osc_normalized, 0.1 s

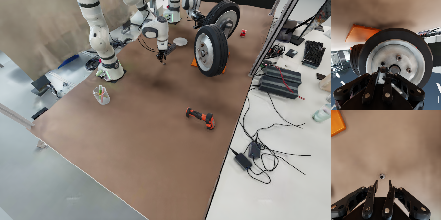R 293 -229 55, -7 10 -99, -21 -97 -9, 39. L 485 263 173, 82 -57 2, 56 82 14, 20. Camera 853 -1130 863, -29 48 -83, 87 50 -2

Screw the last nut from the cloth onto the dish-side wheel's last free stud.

[-0.003, 0.001, -0.009, -0.043, -0.016, -0.018, 0.10, 0.000, 0.000, 0.000, -0.193, 0.139, -0.003, 0.99]
